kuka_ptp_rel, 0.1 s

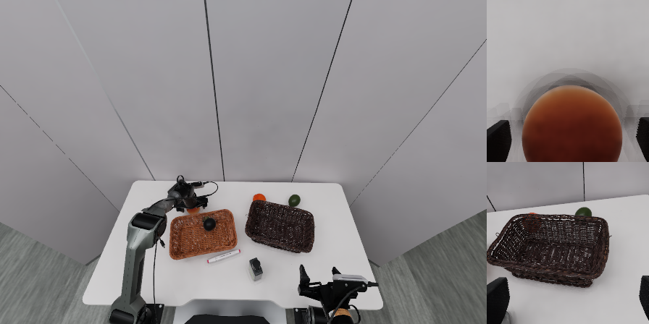R joints -7 -2 -28 7 59 -1, 116 -289 282, 89 3 -46, -2 -100 -10, 100. L joints -13 135 -97 3 50 -28, 470 211 24, 13 3 -99, 21 -98 0, 99. Camera -64 -50 1000, 66 0 -75, 1 -100 1

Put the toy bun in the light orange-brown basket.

L: PTP_REL {A1 0.01, A2 -0.10, A3 0.34, A4 -0.06, A5 -0.34, A6 0.14}
L: GRIP(57.9)
